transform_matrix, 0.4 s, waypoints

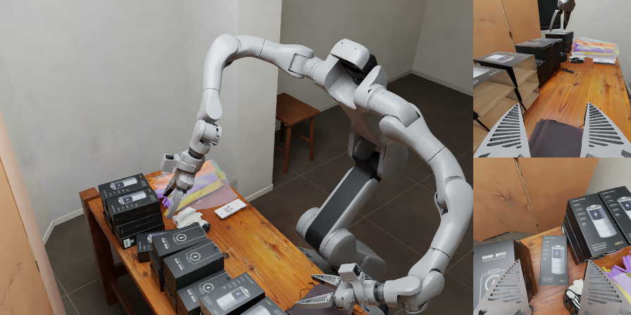R 640 -223 230, 43 -18 -88, -38 -93 0, 119. L 424 315 142, 41 -79 -47, -90 -44 -4, 119. Base. Head 0 49. Camera 1181 1017 1353, -47 -68 -56, -83 56 0
right matrix: 0.820 -0.378 0.431 0.640 -0.333 -0.926 -0.178 -0.223 0.466 0.002 -0.885 0.230; gripper: 0.119
left matrix: 0.176 -0.896 0.407 0.424 -0.434 -0.442 -0.785 0.315 0.884 -0.039 -0.467 0.142; gripper: 0.119
base: 0.000 0.000 0.000
head: 0.000 0.855

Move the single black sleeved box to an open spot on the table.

right matrix: 0.823 -0.386 0.416 0.689 -0.347 -0.923 -0.168 -0.241 0.449 -0.006 -0.893 0.136
